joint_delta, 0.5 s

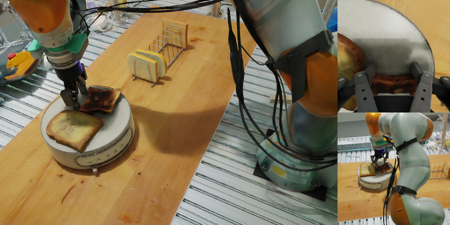R joints -6 52 33 -64 -27 71 6, 658 120 96, -1 0 -100, 35 -94 0, 68. Camera 99 568 744, 32 -59 -74, -90 -44 -4

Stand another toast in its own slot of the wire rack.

R479474533441484481390499
